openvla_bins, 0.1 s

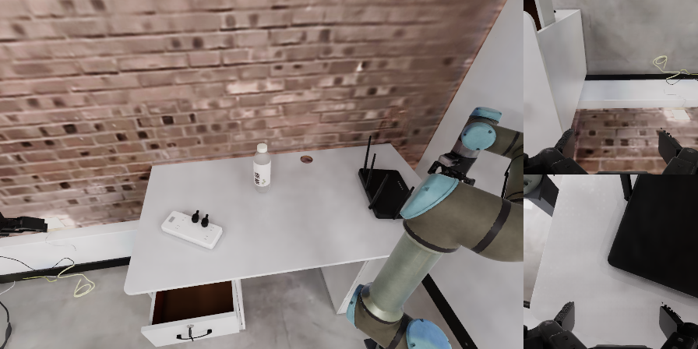R 673 71 978, -12 84 53, -35 -53 77, 88. L -617 147 685, -6 31 95, -99 10 -10, 88. Camera 817, 0 -73 -69

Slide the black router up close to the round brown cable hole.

126 131 132 132 136 132 137 128 128 128 128 128 128 255
